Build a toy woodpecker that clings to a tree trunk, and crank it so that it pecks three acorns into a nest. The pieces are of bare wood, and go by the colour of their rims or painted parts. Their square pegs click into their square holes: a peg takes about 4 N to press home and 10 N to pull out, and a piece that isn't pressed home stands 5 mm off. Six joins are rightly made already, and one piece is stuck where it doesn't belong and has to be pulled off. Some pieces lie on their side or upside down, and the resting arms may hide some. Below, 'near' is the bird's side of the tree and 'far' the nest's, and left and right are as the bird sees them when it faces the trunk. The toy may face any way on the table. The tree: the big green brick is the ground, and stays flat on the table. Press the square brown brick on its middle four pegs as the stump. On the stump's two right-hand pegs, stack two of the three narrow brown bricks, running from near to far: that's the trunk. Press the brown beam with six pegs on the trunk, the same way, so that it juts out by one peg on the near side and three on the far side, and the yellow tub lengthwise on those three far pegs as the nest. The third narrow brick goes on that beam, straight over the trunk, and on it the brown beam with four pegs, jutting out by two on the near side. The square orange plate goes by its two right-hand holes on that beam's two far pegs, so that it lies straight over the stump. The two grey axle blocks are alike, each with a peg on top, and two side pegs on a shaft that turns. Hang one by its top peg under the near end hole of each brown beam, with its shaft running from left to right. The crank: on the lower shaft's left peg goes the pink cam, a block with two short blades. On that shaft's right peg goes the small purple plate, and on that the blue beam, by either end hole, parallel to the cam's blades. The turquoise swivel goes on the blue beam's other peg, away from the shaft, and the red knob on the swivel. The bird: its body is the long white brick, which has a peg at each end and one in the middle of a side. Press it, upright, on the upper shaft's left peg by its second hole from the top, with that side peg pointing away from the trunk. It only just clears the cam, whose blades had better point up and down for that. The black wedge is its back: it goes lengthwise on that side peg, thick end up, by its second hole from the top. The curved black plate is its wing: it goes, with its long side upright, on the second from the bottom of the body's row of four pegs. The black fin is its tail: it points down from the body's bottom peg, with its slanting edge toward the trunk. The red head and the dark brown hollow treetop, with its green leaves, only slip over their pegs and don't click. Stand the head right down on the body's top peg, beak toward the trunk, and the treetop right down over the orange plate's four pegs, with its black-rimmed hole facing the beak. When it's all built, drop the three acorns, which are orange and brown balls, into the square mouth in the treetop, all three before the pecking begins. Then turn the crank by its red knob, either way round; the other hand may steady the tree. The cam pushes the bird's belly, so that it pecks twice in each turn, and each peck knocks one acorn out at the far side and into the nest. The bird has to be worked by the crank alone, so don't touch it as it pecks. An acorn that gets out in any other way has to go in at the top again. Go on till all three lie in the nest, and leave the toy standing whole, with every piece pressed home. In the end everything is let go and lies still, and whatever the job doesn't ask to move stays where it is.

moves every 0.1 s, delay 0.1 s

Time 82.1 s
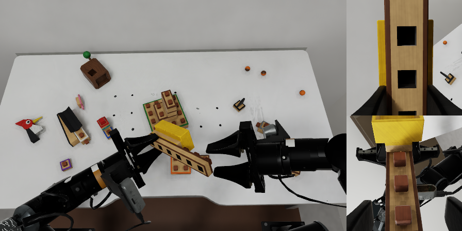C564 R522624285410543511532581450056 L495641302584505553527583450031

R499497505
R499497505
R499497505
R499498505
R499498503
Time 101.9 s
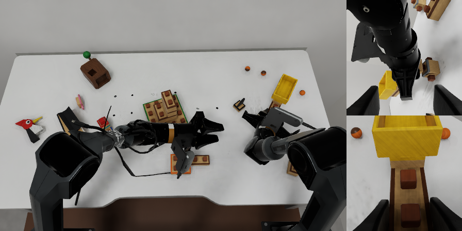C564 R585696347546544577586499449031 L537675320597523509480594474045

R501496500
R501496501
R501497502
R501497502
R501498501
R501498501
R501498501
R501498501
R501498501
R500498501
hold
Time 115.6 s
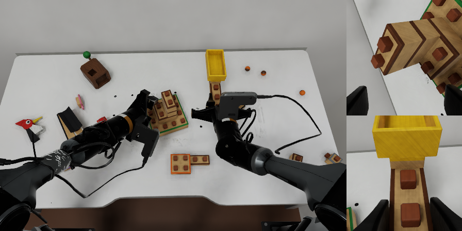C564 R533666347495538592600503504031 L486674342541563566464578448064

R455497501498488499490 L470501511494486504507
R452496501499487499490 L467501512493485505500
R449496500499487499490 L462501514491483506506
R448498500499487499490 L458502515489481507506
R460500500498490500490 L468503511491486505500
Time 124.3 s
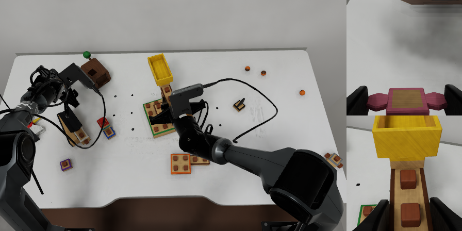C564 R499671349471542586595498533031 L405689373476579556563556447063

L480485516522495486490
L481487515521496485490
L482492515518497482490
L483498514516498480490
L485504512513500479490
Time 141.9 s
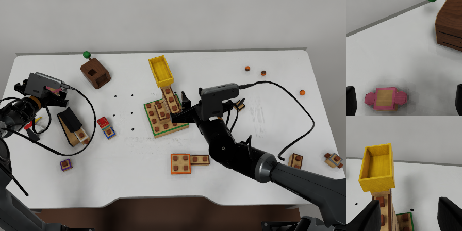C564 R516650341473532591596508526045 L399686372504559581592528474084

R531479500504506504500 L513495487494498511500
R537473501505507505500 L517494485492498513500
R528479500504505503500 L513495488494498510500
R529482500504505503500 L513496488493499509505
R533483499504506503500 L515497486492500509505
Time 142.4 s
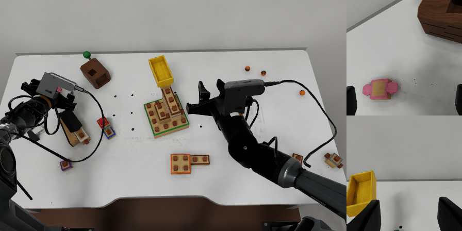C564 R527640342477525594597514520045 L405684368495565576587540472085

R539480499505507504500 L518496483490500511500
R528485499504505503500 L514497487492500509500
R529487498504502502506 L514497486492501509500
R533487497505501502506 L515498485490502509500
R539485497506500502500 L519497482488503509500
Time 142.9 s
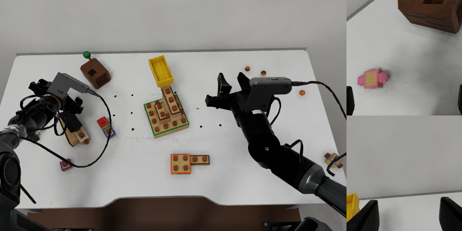C564 R540632342484518597598517513049 L411684363488571569582547466088

R527490497504500502500 L514498486490502506500
R527494495502500500500 L515496487490502505500
R532498493501501498500 L517494488490503505500
R540498492501501498500 L521494485488505506500
R529499494 L516495489491503503500
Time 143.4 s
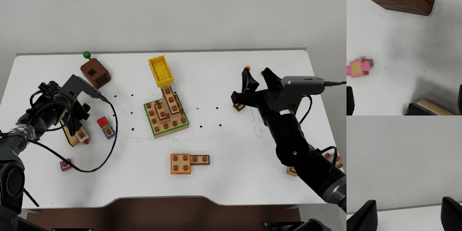C564 R554627341486511598598519512050 L418684357484580558575548455088

R528506491498501497506 L515495489490503502500
R531512489496503495506 L517496488489504502500
R539516486494505495500 L521496485487505502500
R527513490495503496500 L516496488490504501500
R525518488493504496500 L516497488490504500500
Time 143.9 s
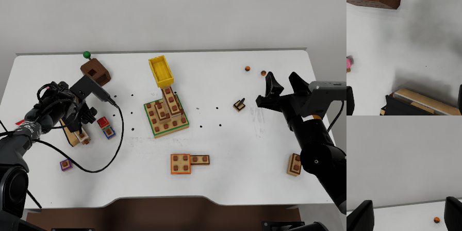C564 R568628338491513599599515507056 L425684353484587546570543443088

R526523485490504495500 L517497488489505499500
R532529481488506494500 L520498486487506499500
R522523485491504495500 L516500488490505499500
R520526484490504495500 L516503487489505499500
R520530482488505495500 L518504486487506498500
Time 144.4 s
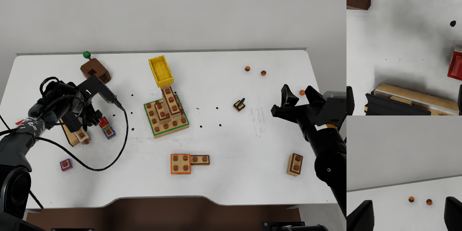C564 R578635333499525597599511498056 L431683348488593535567534433088

R523536479486506494500 L520504485485507498500
R521539477486506496500 L521505484484508497500
R520540476488507498500 L521507484485508496500
R519540476489508499500 L520508484485507496500
R513530482492506499500 L515506488489505497500
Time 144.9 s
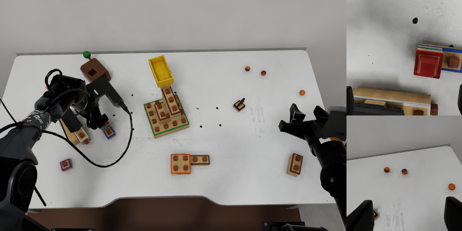C564 R587648325508539592599505489056 L438685344494598519561519423088

R511530482492506500500 L513507490489505497500
R511532480492506501500 L511510491488505497500
R513539476491507501500 L512512490486505497500
R510531481492505501500 L509510491489503497500
R508531481492505501500 L506509493493502498500
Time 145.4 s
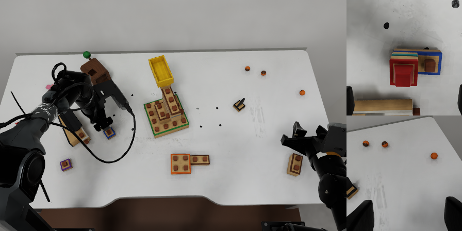C564 R592660318515549586598504481056 L443689341499600506557505418088

R508532480491506502500 L504510495496501499500
R509539477489507502500 L502511497497501500500
R507530482492505502500 L501509497
R506531482491505502500 L501507496
R506535480489505502500 L501504496
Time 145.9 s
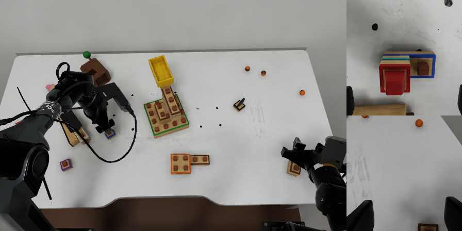C564 R595672311520558579596503473056 L443692340500600501556501417088

R505532481490505502500 L501503496
R504534481488504503500 L501502497
R503533482487504504500 L501502497
R502528485489503503500 L501502497
R501526486489502503500 L501502497
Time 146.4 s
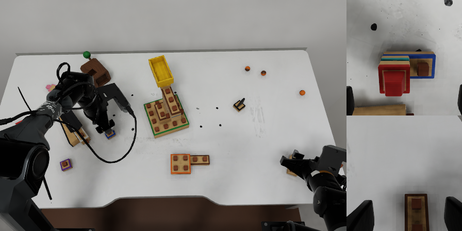C564 R597682305522568569594503467056 L443693340500600501555501417088

R500525487490502503500 L501501497
R500523488490502503500 L501500498
R500518490492501502500
R500515494494501502500
R500515495495501502500
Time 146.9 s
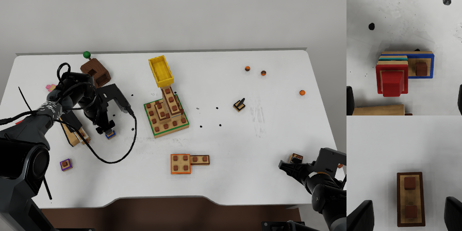C564 R598689302521576561594502465056 L444693340500600501555501417088

R500515497496501502500
R501514498496501501500
R501511498497501501500
R501510498
R501510499
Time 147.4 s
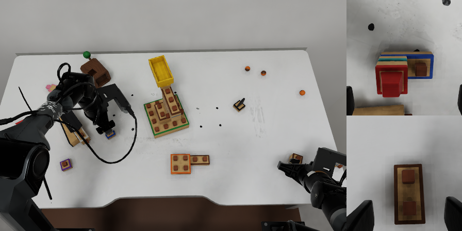C564 R598693301520579557594501465056 L444693339500600501555501417088

R501508499
R500506498
R500505497
R499505497
R499505497
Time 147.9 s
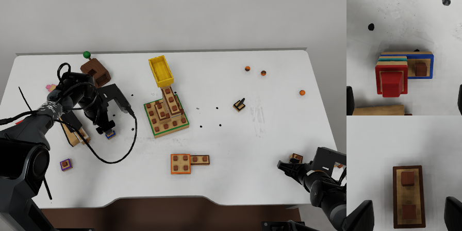C564 R598694302521579557594501465056 L444693339500600501555501417088

R499505496
R499503497
R500502498
hold
hold
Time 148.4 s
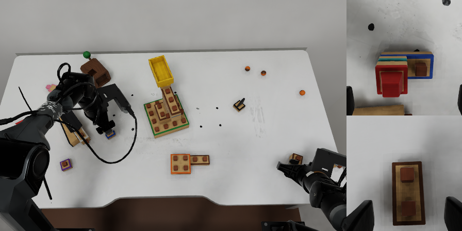C564 R598695301520580557593501464056 L444693339500600501555501417088

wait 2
R501508503493497498500 L500510500
R502516506487492499500 L500519499
R503512507490493499500 L500518499
R502504507495495498500 L500512500
R501499503498497499500 L500505502
R501498503 L500502502
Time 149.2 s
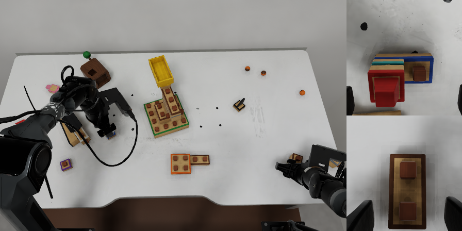C564 R599700302518586548595498469056 L444697338500600499555499417088

R501498503 L500502501
R500498503 L500502502
R500498502 L500502501
hold
hold
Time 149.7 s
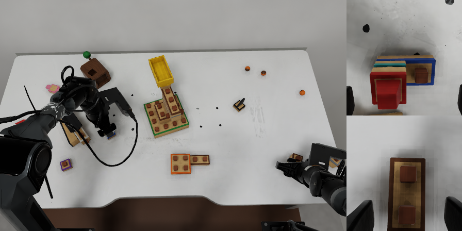C564 R599700302518586548596497471056 L444698339500600500555500417088

hold
hold
hold
R501504503501502501500 L500508500499499499500
R501508505502503502500 L500516500
R502510507502504501500 L500521500
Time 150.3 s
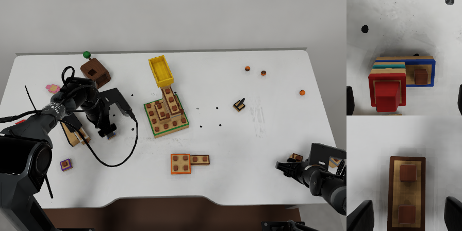C564 R599700302517587547595497470056 L444699339500600500555500417088

R502509508503504501500 L499519500
R502508506502504500500 L498515501
R501505504 L498509502
R501504502 L498507501
R502504502 L498507501
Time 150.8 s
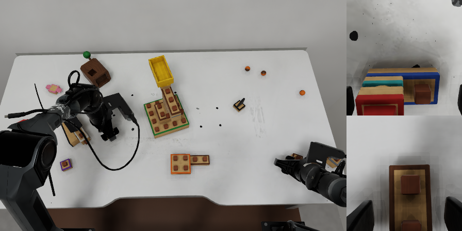C564 R599703305518586547594499466056 L444706339501600499555499417088

R502504503 L498508501
R502504503502501499500 L498509501
R501504503 L498509501
R501503503 L497507500
R501503501501501499460 L497504500500499500460
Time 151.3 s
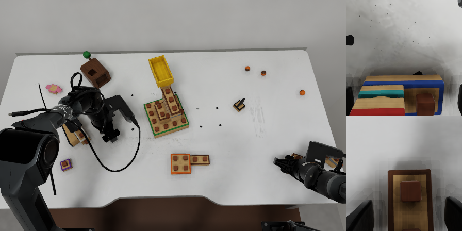C564 R600705306519586548594499466056 L444709339501600499555499417088

R500502499500501499460 L497501501500499500460
R500501499500501500460 L498500501500499500460
R501500499501501500470 L498500501500499500460
R501500499501500500470 L498499501500499500460
R500501499501500499470 L498499501500499500460
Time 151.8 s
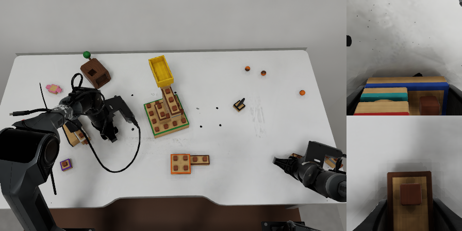C564 R600705306519586548594499465031 L444710338501600499555499417063

hold
hold
hold
hold
R499486500502501502490 L499487498500498500490
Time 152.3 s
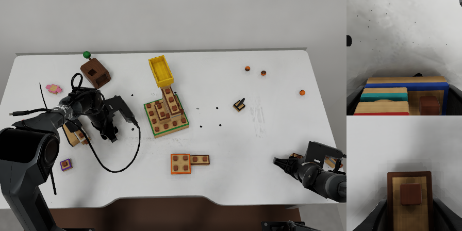C564 R600705306520585549593498465031 L444710339501600499556499417063

R499472501505501503490 L500474496499497500490
R488465506507497503490 L498469487500491500490
R478465511508491502490 L495470480500486499490
R474469514509488500490 L494477477501484499490
R470472515507486501490 L492484473500483500490
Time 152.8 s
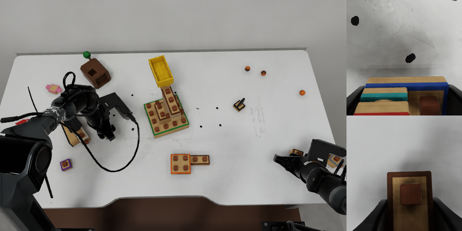C564 R596696308516582555595503468031 L443702335501600500563499423063

R467473517506485501490 L492487473499483500490
R465473518505485502490 L492488475500483500490
R463474518503485502490 L491489477500484500490
R462475518502485502490 L490490478501484500490
R461475518501486502490 L490491479501484500490
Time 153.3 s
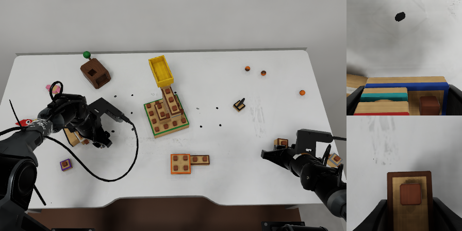C564 R582687314502578562599506490031 L439698325502600499579498439063

R473481513500490501490 L493493485501488500490
R473482513499491501490 L493494486501488500490
R469483514497490500490 L491493485501487500490
R463481516497488500490 L490493482501485501490
R473486512498491500490 L492494487501488501490
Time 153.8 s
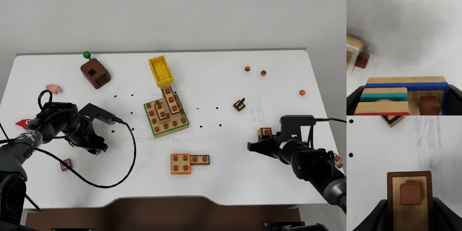C564 R569680320490579561600508506031 L435695318502600499589498455063

R473486512497491499490 L492495487501488501490
R469486513496491499490 L489495486501487501490
R462482516496490499490 L487495483501485501490
R472486512497493499490 L490495487501489501490
R473486511497494499490 L489496488501489501490
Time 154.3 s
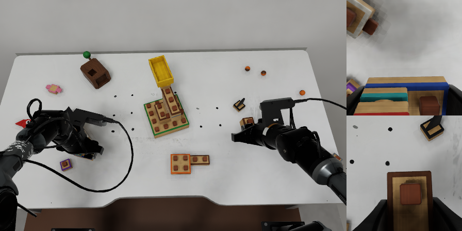C564 R556675326483581556598507519031 L432694313502600499596498473063

R470486512497494498490 L487496487501488501490
R464483515497493498490 L485496484501486501490
R472486512498495498490 L489496488501489501490
R473487512498496498490 L487496488501489501490
R470487513498496497490 L484497488501488501490
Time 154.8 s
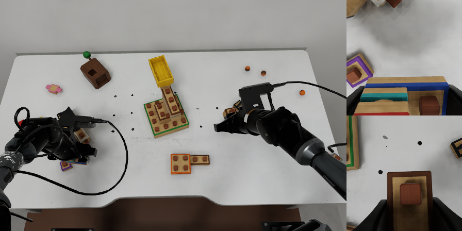C564 R544670331480583552596506527031 L427693308502600500599498490063

R464484515498496497490 L481497485501486501490
R473487511499497498490 L487498489501489501490
R473487511499498498490 L485499491501489501490
R470487513500498497490 L482500492500488501490
R464484516500498497490 L477501492501485501490
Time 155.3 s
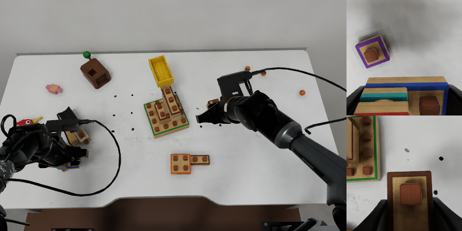C564 R532667337480585549595504532031 L421692304502600500600498507063

R473487511 L483500494501489501490
R474487511 L483503499501489501490
R470488513501499498490 L480506504501488501490
R469487514 L479508506501487501490
R466487515 L482513511501486501490
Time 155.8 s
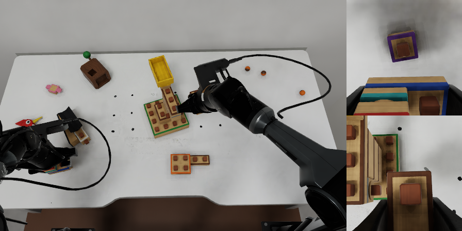C564 R518663342480585549594502535031 L413694302501600500597499525063

R467488515502501499490 L486516515502487501490
R477490511 L491512513502491502490
R479492509 L494512510502495502490
R481493508 L497512506502497501490
R483493508 L498512505
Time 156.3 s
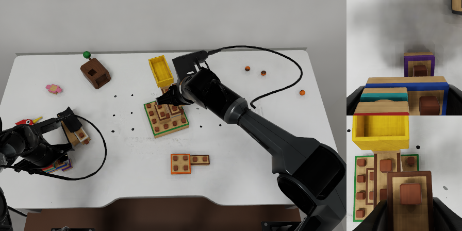C564 R506661348481584550594501534031 L409699305501600500592499538063

R485496506 L499508502
R488498505 L500504500
R490499504501501499490 L500502499
R492499503 L500502499
R496500502 L500502499
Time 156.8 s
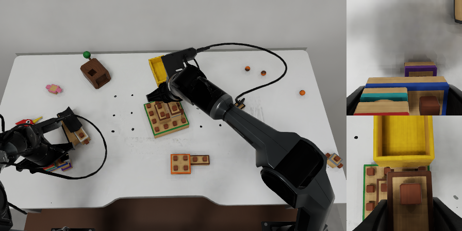C564 R500663350481584550594500535031 L408701306501600502592499539063

R499500501
R500501501
R499503501
R499503500
hold
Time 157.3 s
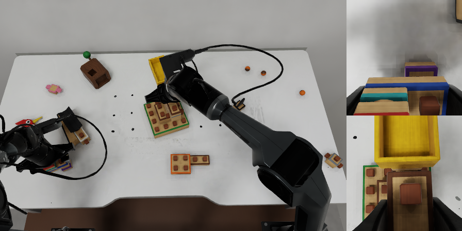C564 R499665351482585550594499534031 L408702306501600502592499539063

hold
R499497500
R499497500
R500497500
R500497500
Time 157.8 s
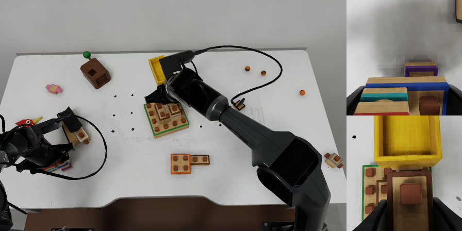C564 R499666351482584551594499534031 L408702306501600502592499539063

R500498500
R500498500
R500498500
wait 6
R500498503499500499490
R499498506 L499500500
R499498507 L499500501
R500503504498500498490 L499501500499500501490
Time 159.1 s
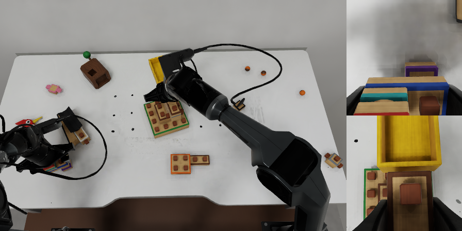C564 R499664352482583552594499534031 L408702306501600502592499539063

R501507502497501498490 L500502500
R502508501497501498490
R502507500497501498490
R502505500497501499490
R501505500
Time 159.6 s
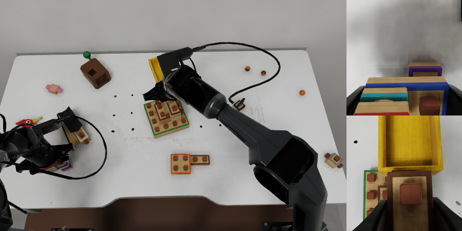C564 R498664352483584552594498534031 L407703306500600501592500540063

R501505500
R501504501
R502503501
hold
hold
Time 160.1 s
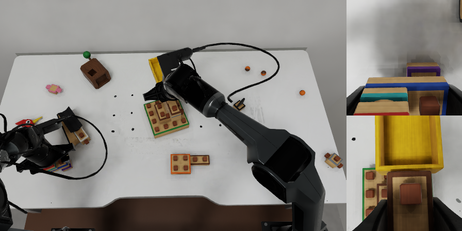C564 R499665352484585550594499533031 L408703306500600501592500540063

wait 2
R500501500 L500501500499500499490
R501502500 L500503500
R501504500500499499490 L500504499499500498490
R500505500 L500504499
R500506500 L500504499498500498490
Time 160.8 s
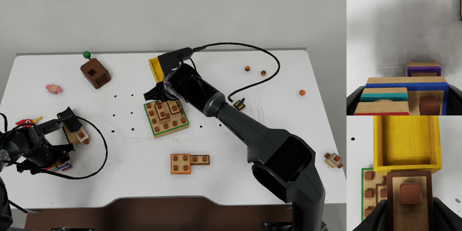C564 R499665353484585550594498534031 L408703306500600500592500539063

R500508500499500499490 L501504498
R500508500 L500502500500500499490
R500509500 L499502503502499500490
R500506500 L499501503
R500505500 L499501502
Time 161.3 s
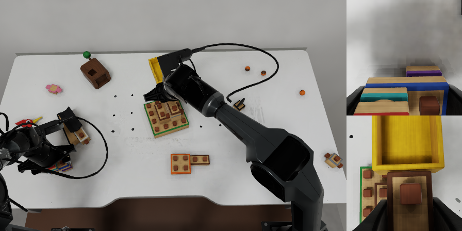C564 R499667353484586549594498534031 L408705306501600499592500539063

R500505500
R500505500
R500505500
R500505500
R500505500
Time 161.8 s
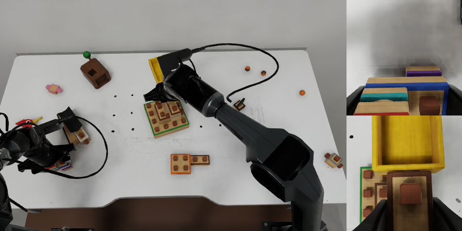C564 R499667353484586549594498534031 L408705306500600500592500539063

R500504500
hold
hold
hold
R504514495497500497490 L501504498499501500490
R508528491493501494490 L501507497498501499490
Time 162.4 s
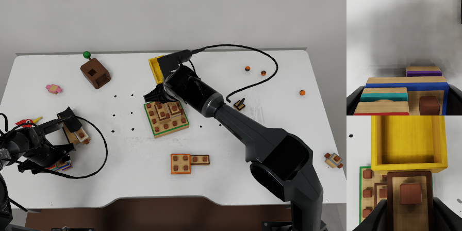C564 R499668353484586549594498534031 L408705306501600501592499540063

R508529490492501494490 L501506497
R512542486489501491490 L502508494497500499490
R515555482485502488490 L503509490496500498490
R515555482485502489490 L503509490496500498490
R512560483486502489490 L503508491495500498490
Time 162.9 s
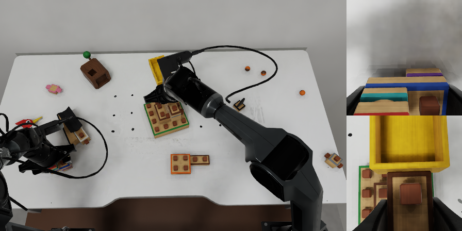C564 R499669353484586549594498534031 L408706306501600500592499539063

R510566484486501488490 L503508492494500499490
R510565485486501489490 L503508491494500500490
R510563485485500489490 L503508491495500500490
R511561485485500490490 L503508491496500500490
R512560484486501490490 L503508491497500500490
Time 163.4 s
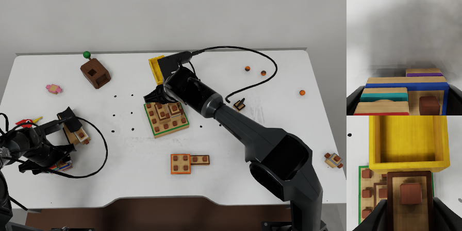C564 R499669353484586549594498533031 L408706306501600500592499539063

R512560484487501490490 L503508491496500499490
R512560484487501490490 L502508491496500499490
R512562484486501489490 L501498497498500500490
R512563484485501489490 L499488502501500501490
R509548487488500491490 L499490501
R508531490492500493490 L499492501
R506523493494500495490 L499494501
R506525493493500495490 L499495501
R504517494495500496490 L499495501
R504510495496500497490 L499495501
R503505496497500498490 L499495501
R502501497498500498490 L499495501
R501498498499500499490 L499495501
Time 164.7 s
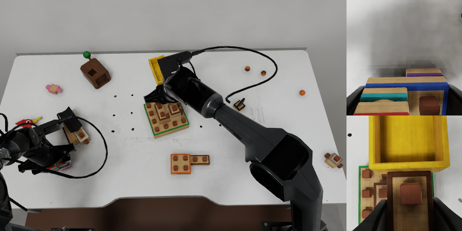C564 R499669353484586549594498533031 L408705306501600500592499540063

R501495499 L499496502
R500493500500499500490 L499497502
R500490500 L500498502
R499487500501499501490 L500499501
R500487500
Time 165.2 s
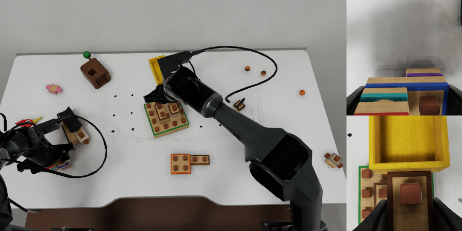C564 R499669353484586549594498533031 L407704306501600501592499540063

R500489500
R500491500
R500491500
R500491499
R500491500
R500491500
R500491500
R500491500
R500491500
R500492500
R500493500
R499493501
